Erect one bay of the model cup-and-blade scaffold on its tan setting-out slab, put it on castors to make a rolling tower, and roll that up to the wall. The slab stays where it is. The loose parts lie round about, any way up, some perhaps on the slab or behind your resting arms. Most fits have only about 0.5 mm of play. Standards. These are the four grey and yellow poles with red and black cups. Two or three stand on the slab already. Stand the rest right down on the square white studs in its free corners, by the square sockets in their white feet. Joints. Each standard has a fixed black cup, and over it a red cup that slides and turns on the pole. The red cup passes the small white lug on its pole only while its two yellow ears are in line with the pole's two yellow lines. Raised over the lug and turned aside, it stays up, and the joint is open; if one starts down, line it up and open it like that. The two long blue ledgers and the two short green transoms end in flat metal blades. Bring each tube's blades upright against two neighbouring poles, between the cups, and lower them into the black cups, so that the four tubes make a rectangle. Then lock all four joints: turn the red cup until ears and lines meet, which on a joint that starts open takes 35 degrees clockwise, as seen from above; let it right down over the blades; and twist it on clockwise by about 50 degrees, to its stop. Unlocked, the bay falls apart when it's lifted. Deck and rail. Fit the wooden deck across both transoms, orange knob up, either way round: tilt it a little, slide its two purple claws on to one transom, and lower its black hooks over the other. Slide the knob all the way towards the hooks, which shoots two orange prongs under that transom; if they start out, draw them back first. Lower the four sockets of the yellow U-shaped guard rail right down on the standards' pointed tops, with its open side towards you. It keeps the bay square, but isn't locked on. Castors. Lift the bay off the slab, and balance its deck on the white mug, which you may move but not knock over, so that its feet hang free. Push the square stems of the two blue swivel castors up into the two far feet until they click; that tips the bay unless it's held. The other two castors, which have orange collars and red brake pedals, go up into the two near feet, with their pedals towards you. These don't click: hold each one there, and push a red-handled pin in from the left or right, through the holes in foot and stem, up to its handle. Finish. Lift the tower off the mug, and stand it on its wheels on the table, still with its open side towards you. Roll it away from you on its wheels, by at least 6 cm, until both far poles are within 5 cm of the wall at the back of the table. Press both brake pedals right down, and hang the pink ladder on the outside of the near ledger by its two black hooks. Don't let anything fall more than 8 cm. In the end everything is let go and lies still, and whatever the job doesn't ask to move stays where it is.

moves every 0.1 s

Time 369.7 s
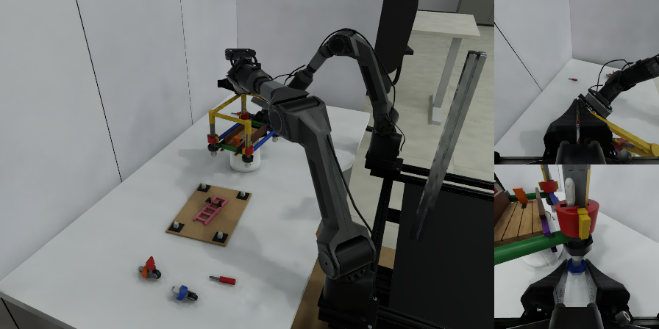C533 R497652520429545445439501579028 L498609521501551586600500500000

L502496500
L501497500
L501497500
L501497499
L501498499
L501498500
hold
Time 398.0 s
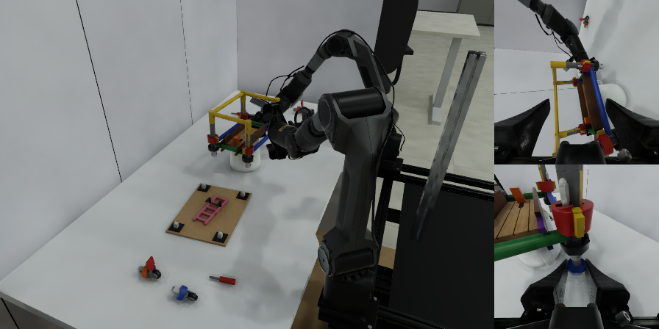C533 R496653521429544445439501579028 L514623482469528591513596475098

L504522494502502510500
L504518495502502509500
L504517495502502508500
L504515496501502506500
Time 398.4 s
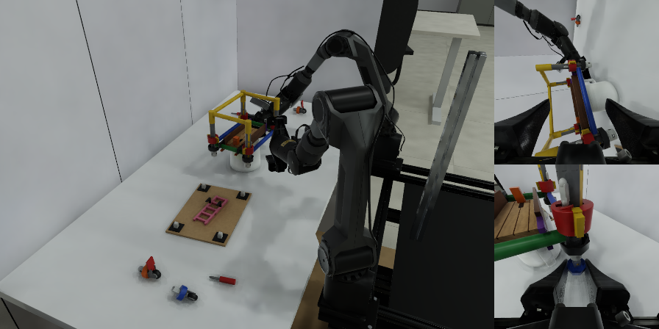C533 R496653521429544445439501579028 L515631480468525592504597475098

L503512496501502505500
L503509497501501504500
L502508497502501504500
L502507498502501504500
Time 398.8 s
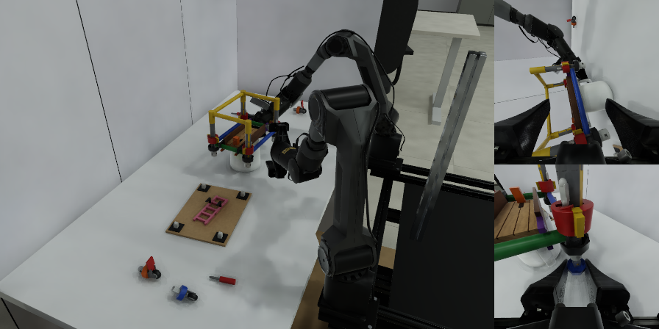C533 R496653521429544445439501579028 L516634479469523592500597475098

L502507498501501503500
L502507498501501503500
L502505498
L501503498
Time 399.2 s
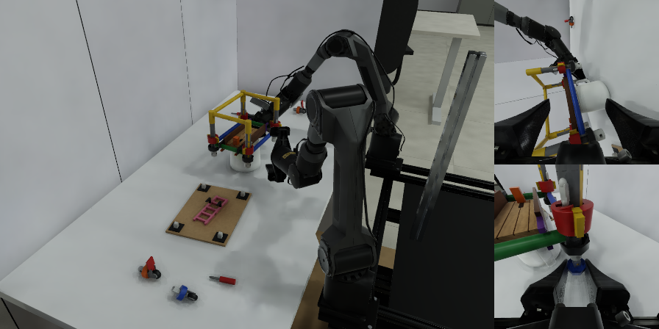C533 R496653521429544445439501579028 L516636479469522592497597475098

L501500499
hold
hold
hold
hold
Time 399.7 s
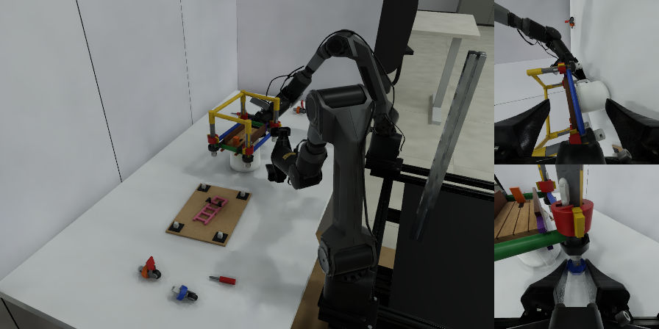C533 R496653521429544445439501579028 L517636479469522593496597476098

hold
hold
hold
R500498500 L501486496
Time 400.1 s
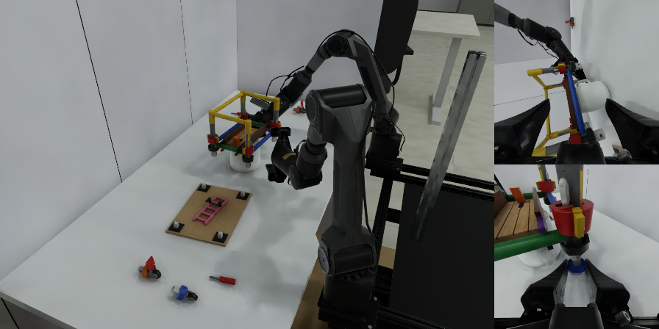C533 R496653521429544445439501579028 L517636478469521593496597476098

R500496500 L502472492
R500495500 L504461489
R500495500 L503470491
R500494500 L503470491
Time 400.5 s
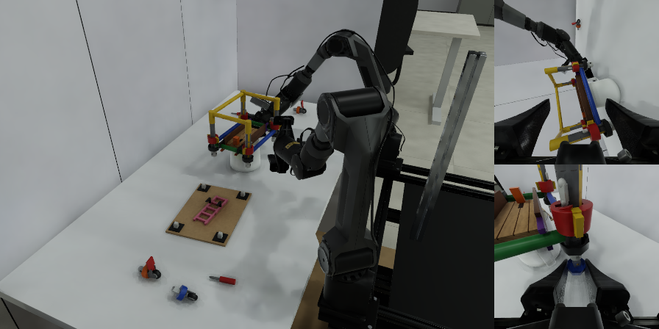C533 R496653521429544445439501579028 L518627476470520593495597477098

R500492500 L503465490
R500491500 L503457489
R500492500 L502465493
R499493499 L500465497500498495500
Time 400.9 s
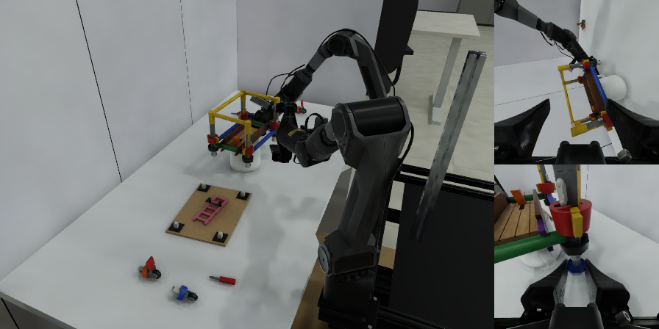C533 R496652521429545445439501580028 L519616473469521593495597476098

R499494499 L498460499500497491500
R499494500 L498458500501497489500
R499494499 L496465506502497484500
R499494499 L494473512501496479500
